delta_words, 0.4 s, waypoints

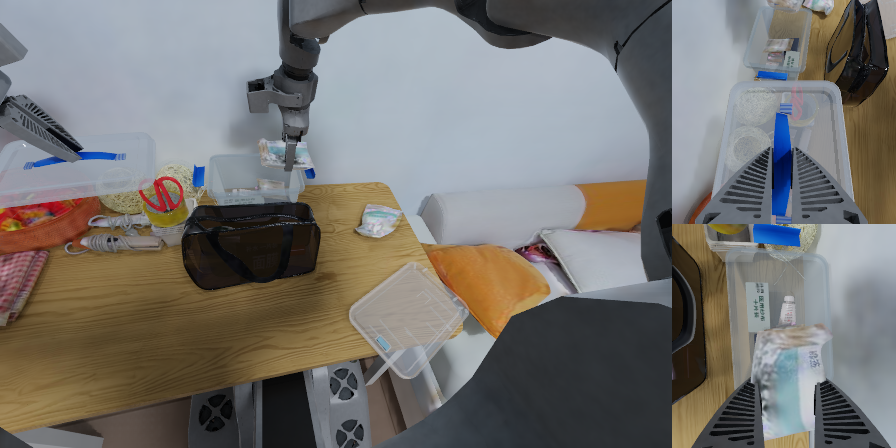R -75 428 629, -10 97 23, -21 -25 95, 72. L -478 364 468, 34 92 20, 40 5 -91, 23. Base. Head -15 49. Camera 633, 10 73 68, 99 -14 0

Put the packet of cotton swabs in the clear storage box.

R left 56 down 1 away 4 tipaway 1 ccw 2 close 3 L right 0 close 4 B500500500 E500499
